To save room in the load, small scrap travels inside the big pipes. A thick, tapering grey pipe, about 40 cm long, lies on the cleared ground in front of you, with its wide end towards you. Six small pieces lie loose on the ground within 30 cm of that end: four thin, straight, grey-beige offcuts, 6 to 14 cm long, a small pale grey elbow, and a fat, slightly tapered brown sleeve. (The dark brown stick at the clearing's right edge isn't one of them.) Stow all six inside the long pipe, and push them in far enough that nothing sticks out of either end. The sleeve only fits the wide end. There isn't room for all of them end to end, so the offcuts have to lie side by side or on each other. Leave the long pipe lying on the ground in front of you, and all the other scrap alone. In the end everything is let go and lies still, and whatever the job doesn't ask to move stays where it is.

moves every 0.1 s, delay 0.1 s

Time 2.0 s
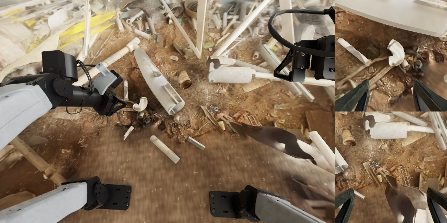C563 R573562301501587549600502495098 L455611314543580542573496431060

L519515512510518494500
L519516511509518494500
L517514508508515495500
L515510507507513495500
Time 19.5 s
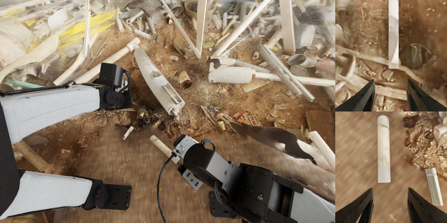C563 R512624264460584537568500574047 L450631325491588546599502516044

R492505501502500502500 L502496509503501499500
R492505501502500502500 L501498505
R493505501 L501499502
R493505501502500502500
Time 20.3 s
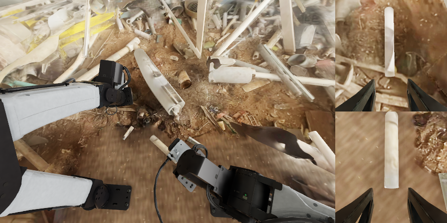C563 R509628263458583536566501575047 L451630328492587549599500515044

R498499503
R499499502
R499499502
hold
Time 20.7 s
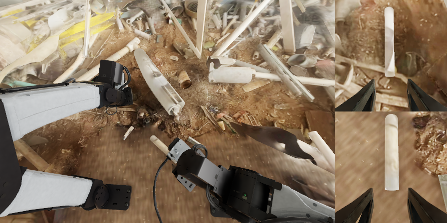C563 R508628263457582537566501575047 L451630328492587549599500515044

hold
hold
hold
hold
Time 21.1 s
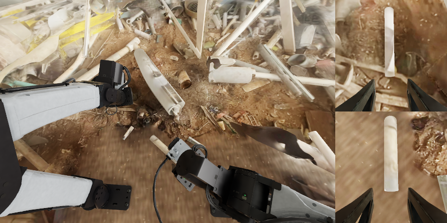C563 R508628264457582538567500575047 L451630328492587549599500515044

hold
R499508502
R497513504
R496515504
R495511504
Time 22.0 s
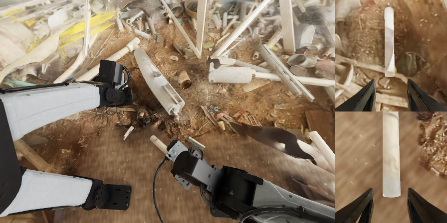C563 R508635264458583537567500575047 L451630328492587549599500515044

R497507503
R497504503
R497501503
R498498503
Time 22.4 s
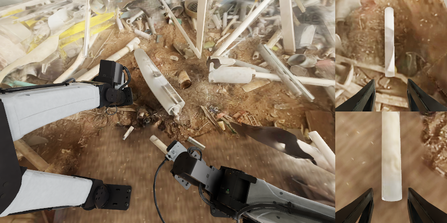C563 R507637264458583538567500575047 L450630328492587549599500515044

R499498502
hold
hold
hold
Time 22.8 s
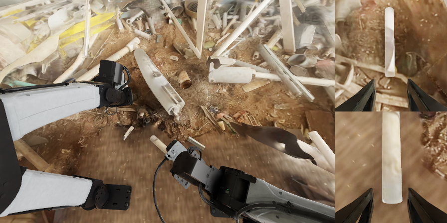C563 R507637265457582538567500574047 L450630328492587549599500515044

hold
hold
hold
hold
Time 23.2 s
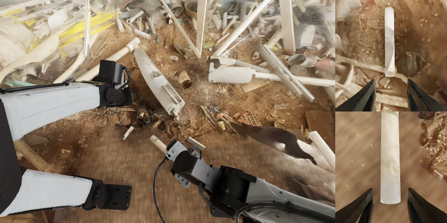C563 R507637265458582538566499575047 L450630328492587549599500515044

R499500500500500501465
R499500500500500500465
R500500500500500500482
R500500500500500500489
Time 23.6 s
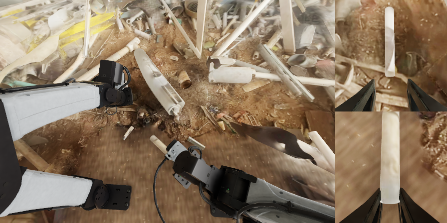C563 R507637265457582538566500575024 L450630328492587549599500515044

R500500500500500500489
R500500500500500500489
R501489501
R503479501
R516470505498504498490
R526464510497507497490
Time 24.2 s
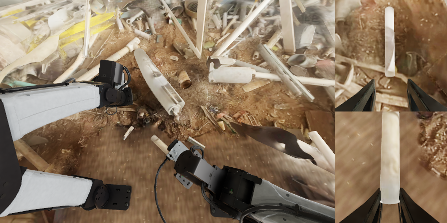C563 R508634265457582538566500575024 L450630328492587549599500515044

R538474512495509495490
R546489508494508492490
R545500503492505491490
R540504502492503492490
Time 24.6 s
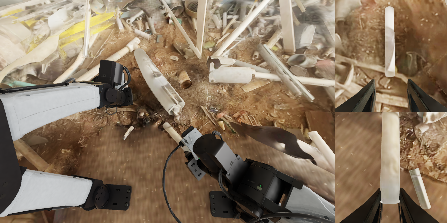C563 R519626271463583543576500565024 L450630328492587549599500515044

R532503503494502494490
R524501503496500496490
R517499503497499498490
R512498502498498499490
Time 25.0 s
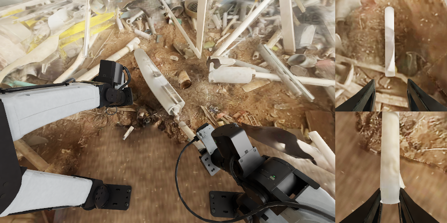C563 R531628273473587540581499558024 L450630328492587549599500515044

R504499505498498500490
R499499506498497500490
R496500508
R495498511500499501490
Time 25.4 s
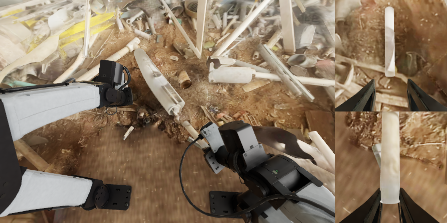C563 R535630274474589538582499558024 L450630328492587549599500515044

R493495514
R493494516503500502490
R494495515
R495494513
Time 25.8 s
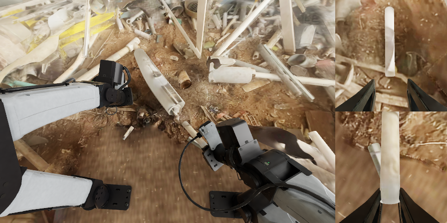C563 R534632276475590536582500558024 L450630328492587549599500515044

R495493510
R496492507
R496492506
R496492506
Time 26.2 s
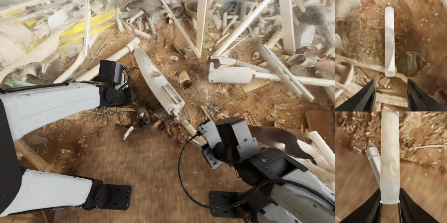C563 R534632277475590537582499557024 L450630328492587549599500515044

R495492506
R496493505
R497495504
R498498502
hold
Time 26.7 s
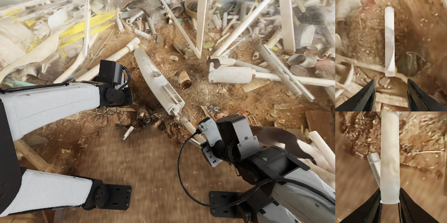C563 R533631278474589538582500558024 L450630328492587549599500515044

hold
hold
hold
R497500505 L499501501500500500495
R494500509 L499502502500500500495
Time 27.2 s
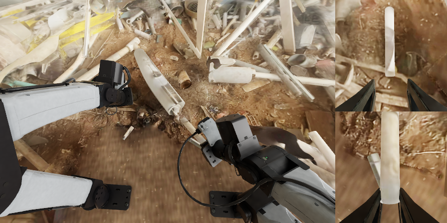C563 R533631279474589537582500558024 L450630328492587549599500515043

R491500513501501501490 L500503502
R490499515 L500502503
R490497517503501502490 L499502505
R491495518503501502490 L499502506
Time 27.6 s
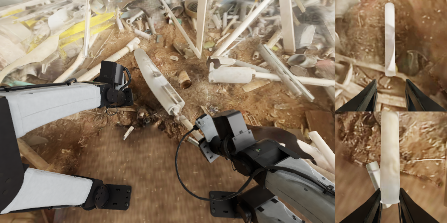C563 R531631282474589537581500558024 L450631327492588547599501515039

R491494518503502502490 L499502507
R491494517502502502490 L499501508
R489497518502502502490 L499500509503500499500
R487500519502502502490 L499501508503500499500
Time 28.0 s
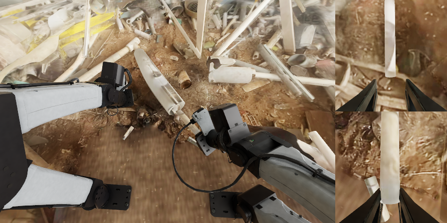C563 R529630287473588539582500558024 L450633328492588546599501515039

R482503524503501502490 L499501508503500499500
R478504529504502503490 L500502508503500499500
R474503536505502503490 L500503507503500499500
R472501540506503504490 L500503506
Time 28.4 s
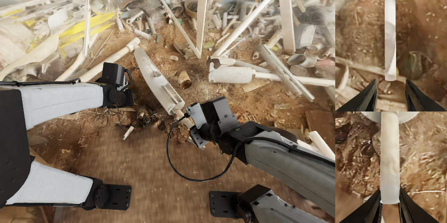C563 R524632294471588538581501559024 L450634328492588547599501516039

R479499531506503503490 L499501506
R482498528506503503490 L499502504
R485499525505503502490 L499502503
R485501525504503502490 L499503503
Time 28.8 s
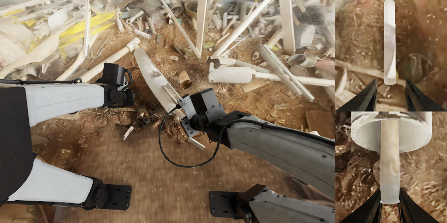C563 R517632303469585542581501559024 L450635329492588548599501516039

R488501520504503502490 L499503502
R490501516503503501490 L499503501
R492501513502502501490 L499503501
R492501513502502501490 L499503501
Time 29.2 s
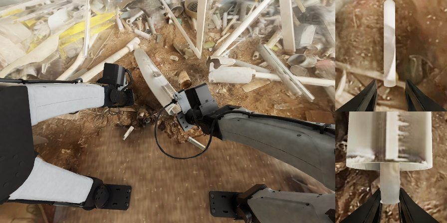C563 R513633309467584544581501559024 L450635330492587548599501516039

R493501511502502501490 L499504500
R495502509 L499504500
R495503509 L500504499
R495503509 L500504498
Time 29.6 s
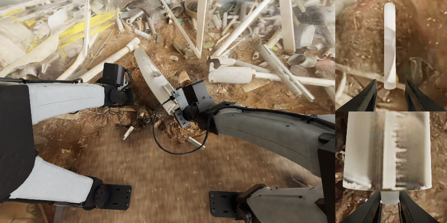C563 R511633313467583545581501559024 L450635331492587549599500516039

R495503507 L500504497
R497502504 L500504497
R498502502 L500503498
R499502501
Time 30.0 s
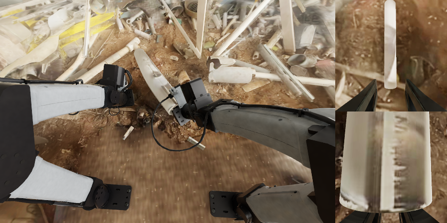C563 R510633315466582546581501559024 L450636330492587549599500516039

R499502500
R499503500
R499503500
R500503500
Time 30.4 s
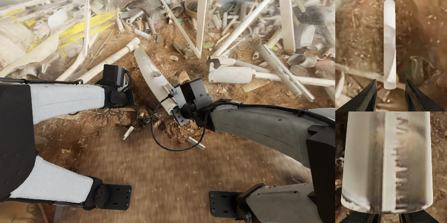C563 R509633315466582546581501558024 L450636330492587549599500516039

R501502500
hold
hold
hold
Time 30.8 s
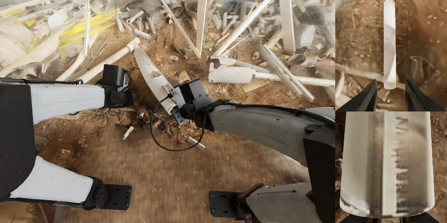C563 R509633315467582546582501557024 L450636330492587549599500516039

hold
hold
hold
R500501499500500500514 L500501499500500500468
R500501499500500500509 L500500499500500500468
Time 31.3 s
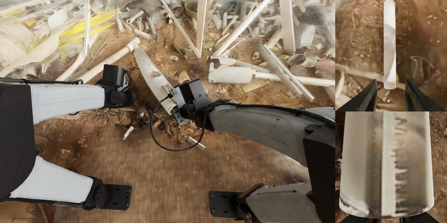C563 R509633315467582547582501557025 L450636330492587549599500516031

R501501499500500500506 L500500499500500500485
R501502498 L500500500500500500493
R501502498 L500500500500500500493
R501502498 L500500500500500500493
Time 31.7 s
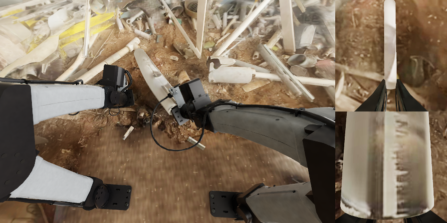C563 R509633315467582547582500557033 L450636330492587549599500516015

R501502498
R508502490 L505490496
R514501481 L509480492
R525490475499497499500 L521470482500497500490
R530472477500495499500 L532461473500494500490
